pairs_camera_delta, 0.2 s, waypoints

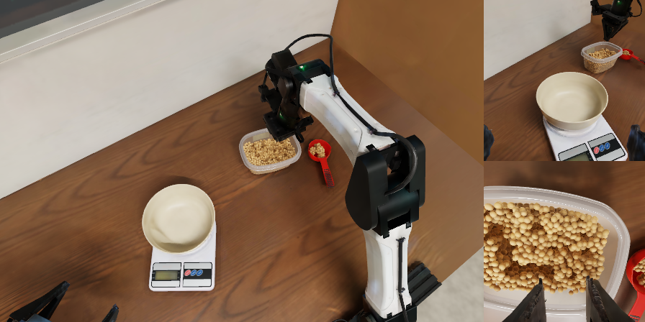R 101 -69 799, -6 35 94, 90 -39 20, 25. L -242 221 483, 37 -67 64, 93 33 -18, 88. Camera 792, 0 -48 -88

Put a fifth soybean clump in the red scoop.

R: position x=-16 y=+23 z=+34 rotation rx=-2.6 ry=+0.7 rz=+0.0 grip=+1 | L: grip=+1
